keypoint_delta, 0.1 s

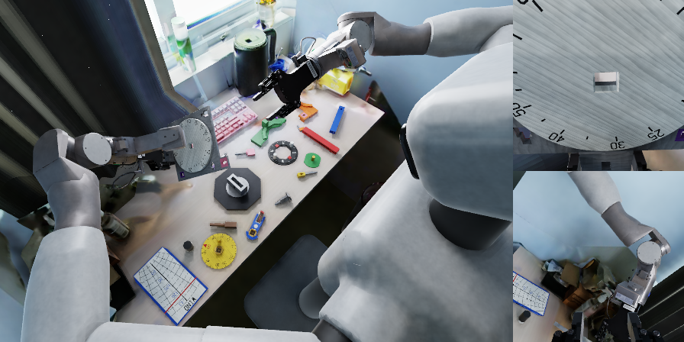R 21 394 398, -74 15 -66, -57 -67 48, 41. L -244 596 418, 30 80 52, 22 47 -85, 48. Camera 798, 0 85 52, 100 0 0

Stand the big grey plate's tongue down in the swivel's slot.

R505497498492483498491485515 L502489501496473545514513470
